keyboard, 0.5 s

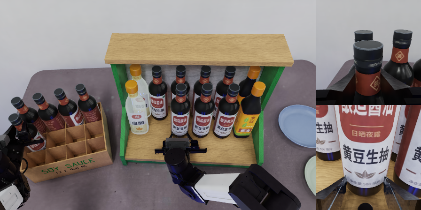R 41 779 450, 2 26 97, 100 -1 -2, 47. L -479 658 432, -15 4 99, 99 -2 15, 28. Camera 871, -4 80 60, 100 5 0

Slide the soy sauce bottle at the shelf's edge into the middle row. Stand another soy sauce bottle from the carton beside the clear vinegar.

R> r1 s30 x1 L> r85 k1 l1 x18
